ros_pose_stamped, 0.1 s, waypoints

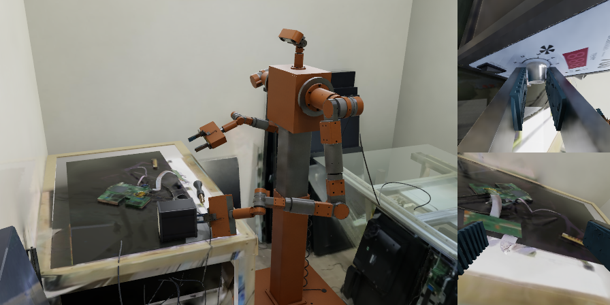R 388 -394 164, 93 1 -36, 12 -95 29, 88. L 539 222 59, 59 -72 -37, -5 -49 87, 18. Camera 945 1677 896, -32 -88 -34, -94 34 0
right_pose: {position: {x: 0.3877, y: -0.3944, z: 0.1635}, orientation: {x: 0.815, y: 0.135, z: 0.557, w: 0.087}}
right_gripper: {position: 0.0880}
left_pose: {position: {x: 0.5386, y: 0.2216, z: 0.0592}, orientation: {x: 0.817, y: 0.135, z: 0.280, w: 0.485}}
left_gripper: {position: 0.0178}

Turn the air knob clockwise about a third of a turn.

right_pose: {position: {x: 0.3887, y: -0.3936, z: 0.1655}, orientation: {x: 0.814, y: 0.135, z: 0.558, w: 0.087}}
left_pose: {position: {x: 0.5386, y: 0.2216, z: 0.0592}, orientation: {x: 0.821, y: 0.136, z: 0.274, w: 0.482}}
left_gripper: {position: 0.0092}
